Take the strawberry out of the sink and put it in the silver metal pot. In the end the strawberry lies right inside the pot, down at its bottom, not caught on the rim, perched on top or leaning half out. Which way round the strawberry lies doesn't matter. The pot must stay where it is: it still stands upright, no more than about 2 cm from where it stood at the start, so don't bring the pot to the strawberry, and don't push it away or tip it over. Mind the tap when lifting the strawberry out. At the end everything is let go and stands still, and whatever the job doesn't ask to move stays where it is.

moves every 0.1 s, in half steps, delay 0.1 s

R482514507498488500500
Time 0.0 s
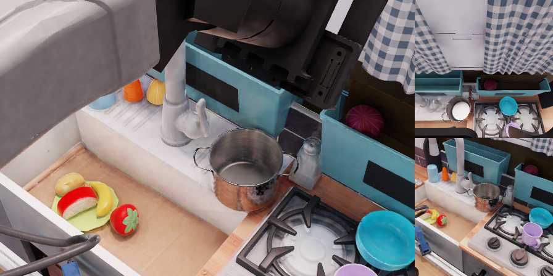C550 R520591344547566559579498439074

R465526512494476498500
R439556522486458499500
R419588525478446503500
R405618527472434504500
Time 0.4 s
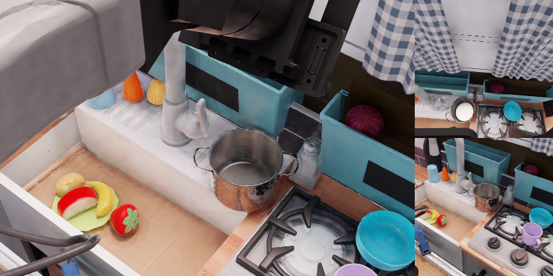C550 R514593348539565565588495452074

R399628528470428504500
R397636528468424504500
R397642526466422504500
R401648522464420502496
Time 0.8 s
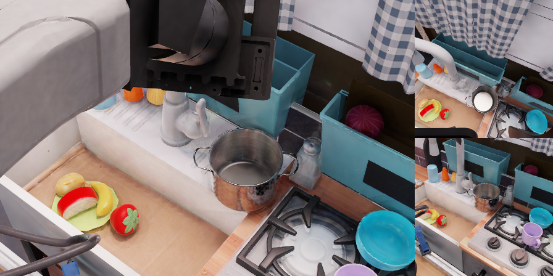C550 R499608354515573567599491488074

R403648518466420502500
R407648515468420502500
R410650509468420502500
R416654505468420502500
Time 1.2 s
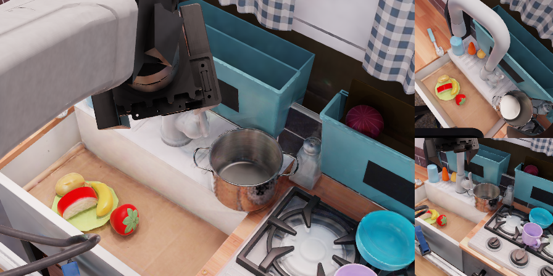C550 R485627361489581557595492529069

R422656500468420502500
R432654498470420502500
R442644503474418501500
R459620516488438501500
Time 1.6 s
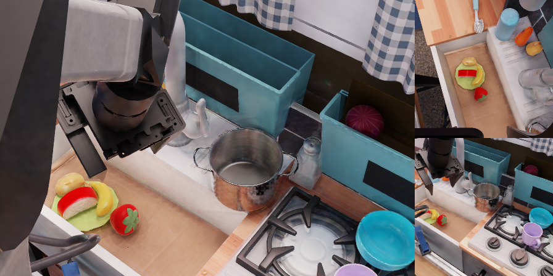C550 R474652362470589533577502564069

R469604520498456500500
R479588511500476502496
R484580501496486502500
R488564495494492502500
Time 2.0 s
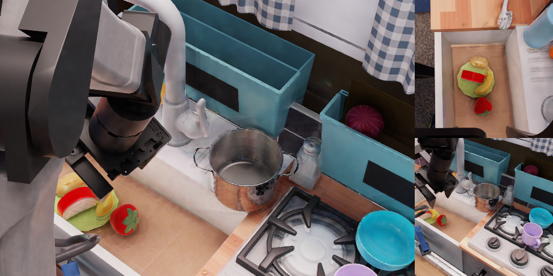C550 R472665367465589531565499576063

R489550491494494502500
R489536489494494502500
R489528485494496502500
R489524483494496502500
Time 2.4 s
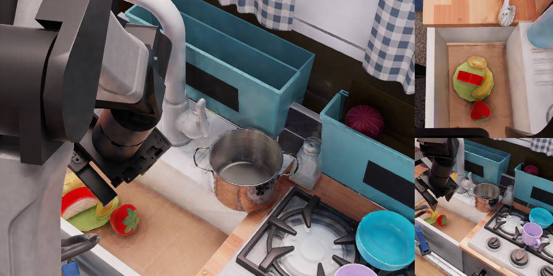C550 R472668368465589531564499576065

R489524483492496502500
R489526479492496502500
R489524479492496502500
R491522480492498502500
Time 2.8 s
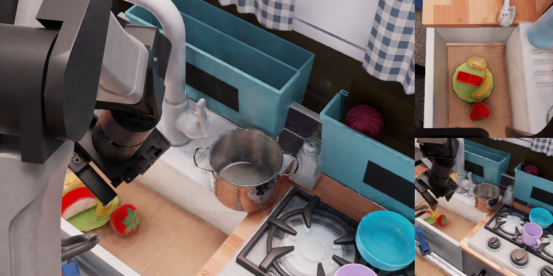C550 R471669368465589530564499577065

R493516484494498502500
R495512486
R497508488
R497504490
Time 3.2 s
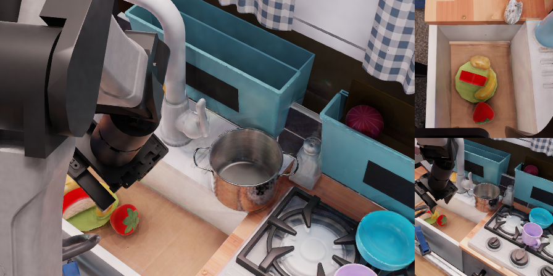C550 R471670367464589529563501578065

R500504492
R500502496
hold
hold
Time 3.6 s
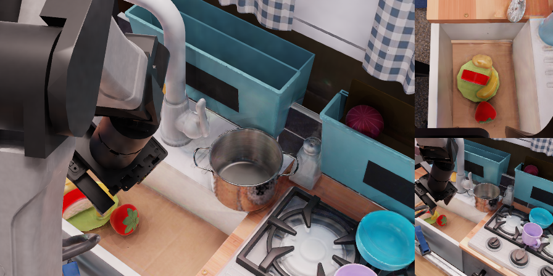C550 R470671366464589528563502578065

hold
R506520498500498502500
R510538499502496504500
R510560497502492506500
R510570497504492508500
R510564501504494506495
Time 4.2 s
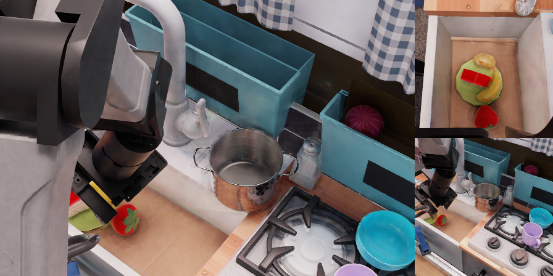C550 R470680366460587528560502580065

R506554502502498504495
R504534504
R506522508
R507508510
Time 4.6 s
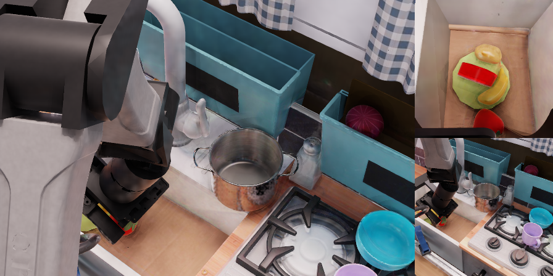C550 R470688365458587527558503581060

R509502512
R509496514
R509496514
R509496514
R509496514
R509496514
R509496512
R507496512
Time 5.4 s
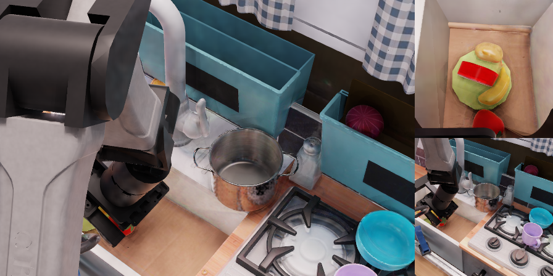C550 R470688365458587527559503581060

R505496512
R503496510
R502498504
hold
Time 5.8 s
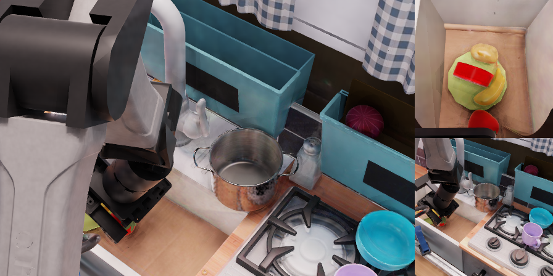C550 R471688367458586528559502581060

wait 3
R500500500500500500495
R500500498500500500495
R500500500500500500489
R500500500500500500489
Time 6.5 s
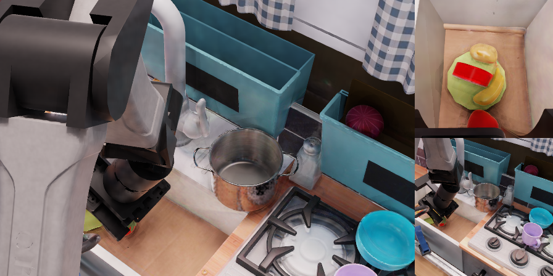C550 R471688367458586528559502581047

R500500498500500500489
R500500498500500500489
R500500498500500500495
R500500498498500500489
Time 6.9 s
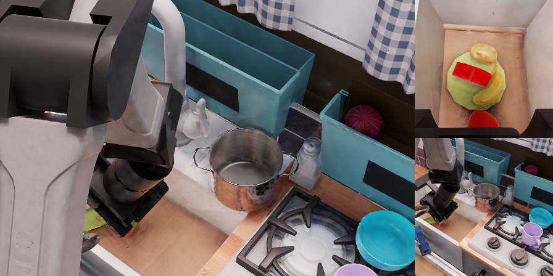C550 R471688367458586529559502581041

R500500498498500500495
R500500498500500500495
R500484506502500500495
R501468510504500500505
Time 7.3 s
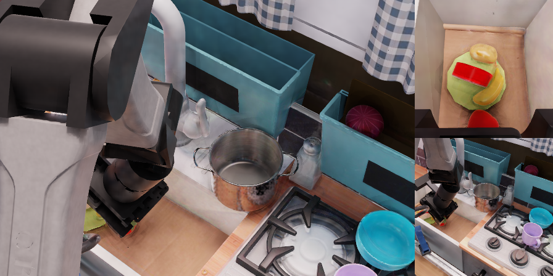C550 R471688367458586529559502581041

R503450512
R505430514506500500500
R509408522514510497500
R511398525518520497500
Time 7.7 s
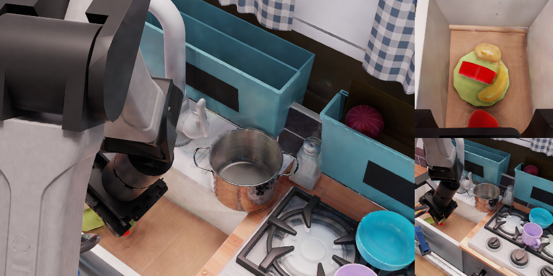C550 R471682367458586528559502581041

R515400509516542501500
R516412495512560503500
R523420483508572504500
R525424477506578506500
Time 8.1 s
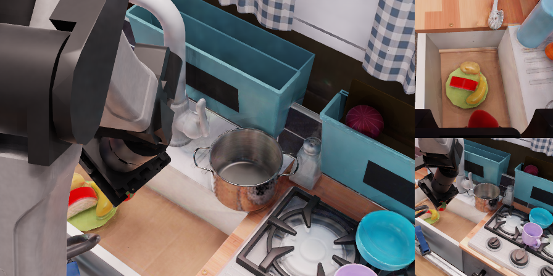C550 R473668369466582546575494566041

R533426478506582506500
R539430476508586506500
R547434477508586506500
R551438475508586506500
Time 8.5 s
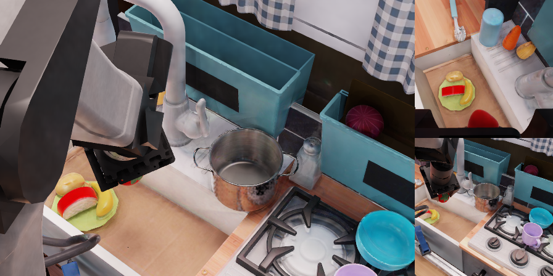C550 R477657367483578560594494534041

R559444479510586505500
R565446480512588505500
R571458480510588505500
R575468480510586503500
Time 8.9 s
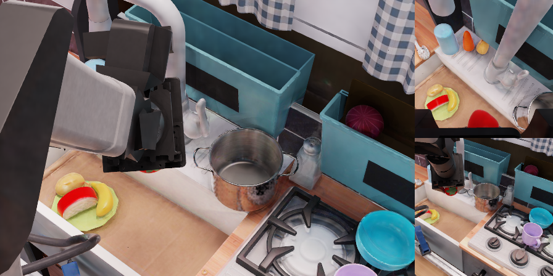C550 R485649366507575566600495495041

R577478482510586503500
R579478485510586503500
R580478493512576501500
R578474504514566499500
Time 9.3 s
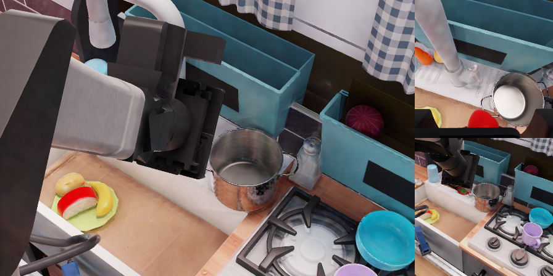C550 R496648363530574560590497457041

R569474512512544497500
R557482513508528498500
R543484512506516498500
R533486512504510498500
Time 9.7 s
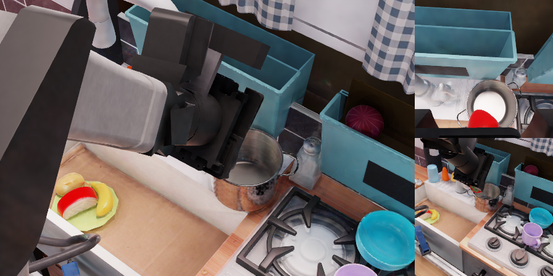C550 R505646364541572557582499443041

R521486511504506498500
R513486509
R506490508
R506490508
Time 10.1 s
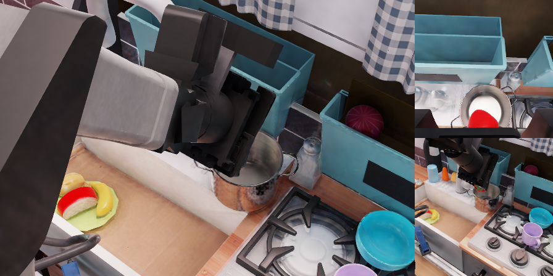C550 R507645365542571557581499442041

R504490508
R504490508
R504492506
R504494502
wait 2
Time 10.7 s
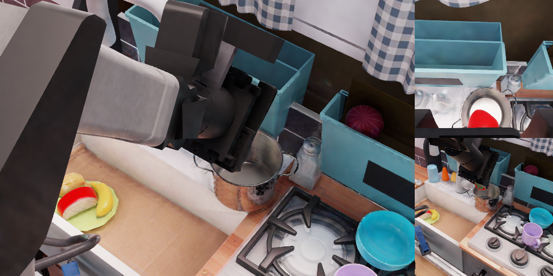C550 R508644366542570557581499441041

hold
hold
hold
hold
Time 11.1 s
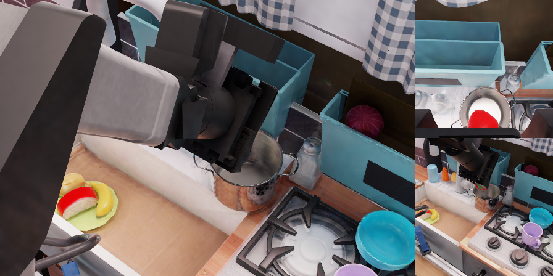C550 R508644366543570557581499441041

R508512508
R517526515
R525546523
R527556522500500502500
R523556523
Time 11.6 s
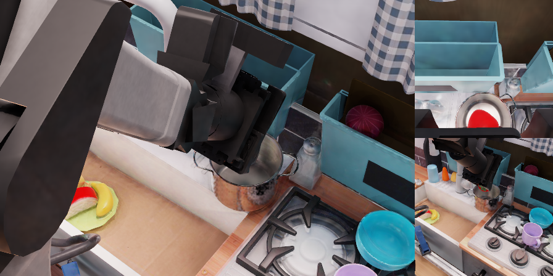C550 R512650369545570556579499439041

R517552523
R509536522
R503524516500494500500
R499512510502494500500
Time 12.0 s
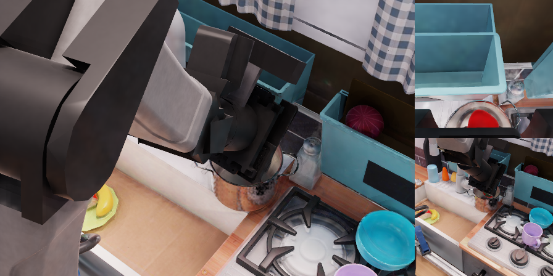C550 R515657371545570555578499437041

R496506508502494500500
R494506506500492502500
R494506504500492502500
R494506504500492502500
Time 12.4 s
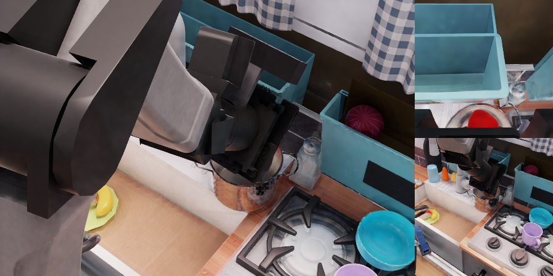C550 R516657372546570555578499437041

R494508502500492502500
R494506502500494500500
R496504500
R496504498
R496504498
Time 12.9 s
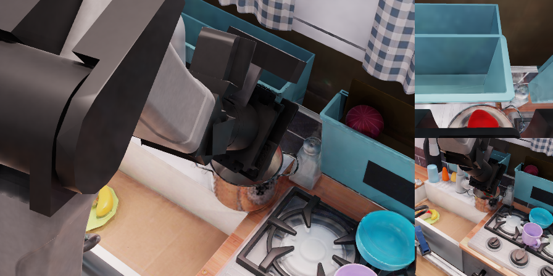C550 R515657373544569557579499439041

R498504496
R498504496
R498504496
R498504496
R498504496
R498504496
R498504496
R498504496
R498504496
R496504496
R496504496
R498502496
R498502498
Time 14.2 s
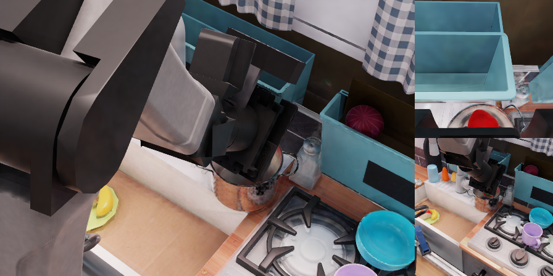C550 R515657372544569557579499439041

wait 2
R500500500500500502514
R500498500500500502508
hold
R500498502500500500495
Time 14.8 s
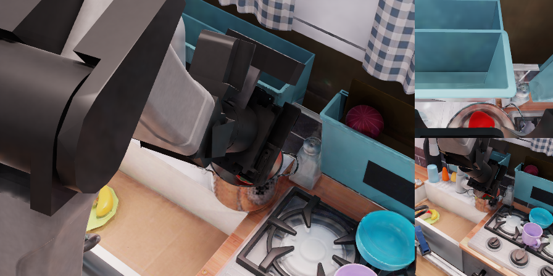C550 R515658372544570557580499439044

R500498500500500500505
hold
hold
hold
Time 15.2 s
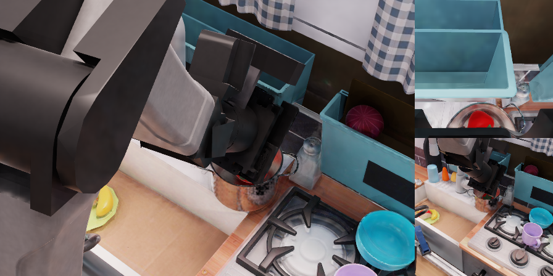C550 R515658372544570557580499439048

hold
R504482506504500498500
R507464512508500496500
R509440520516500493500
R511414525522500491500
R507396518520500491505
R500396506516500493505
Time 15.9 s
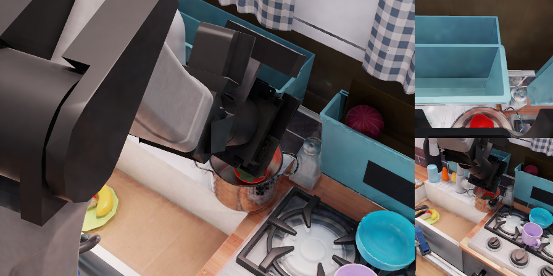C550 R515651373545566560580501439050

R491404488512500495506
R483410475510500495500
R476424465508500496505
R474440459508502498500
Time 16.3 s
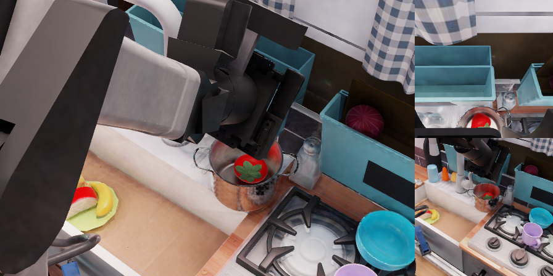C550 R514638369546564561580501440056

R474460465
R480470471
R489478485
R494484492
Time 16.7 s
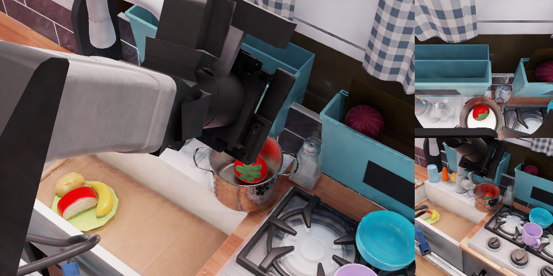C550 R510634364545564562580502440058

R496486496
R498486496
R500486496
R500486496
R500488498
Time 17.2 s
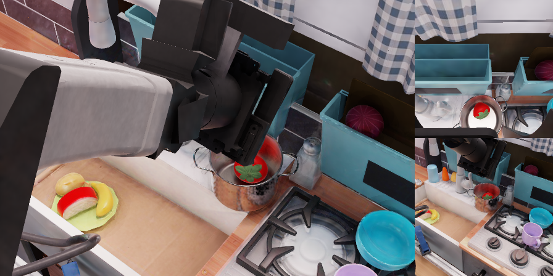C550 R510634364545563563580502440058

R500492498
hold
hold
hold
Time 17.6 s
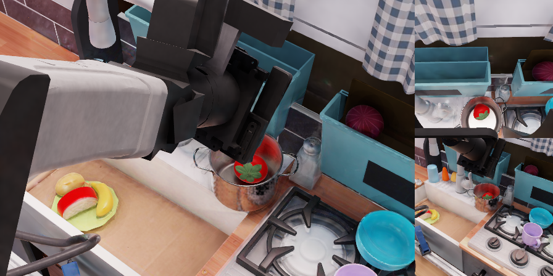C550 R510633364547562563579502439058

hold
hold
hold
hold
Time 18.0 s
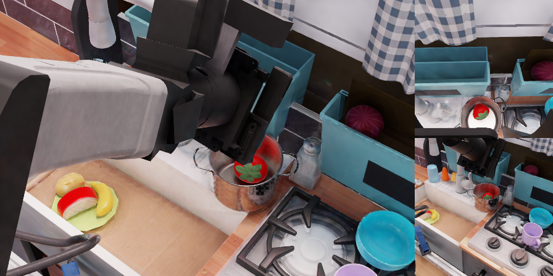C550 R510633364547562563579502439058

hold
hold
hold
hold
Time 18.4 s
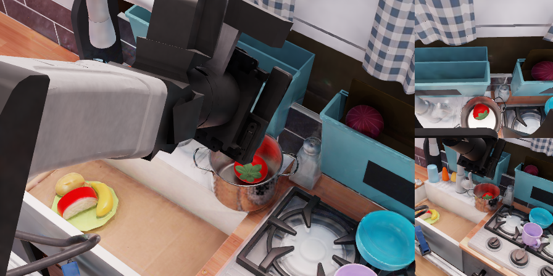C550 R510633364547562563579502439058

hold
hold
hold
hold
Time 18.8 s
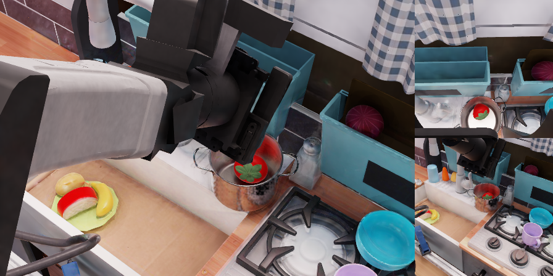C550 R510633364547562563579502439058

done
